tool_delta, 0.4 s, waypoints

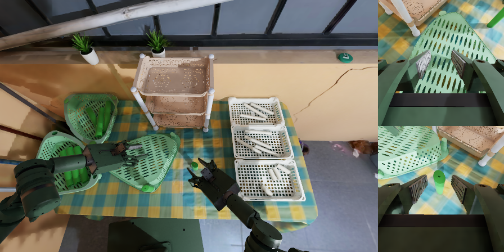R 1 638 113, -44 72 54, 78 0 63, 52. L -230 632 177, 46 82 35, 61 0 -79, 45. Base. Camera 700, -3 91 42, 100 4 0

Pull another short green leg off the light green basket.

R536495461499496501502 L500500500500500500501 B500500500
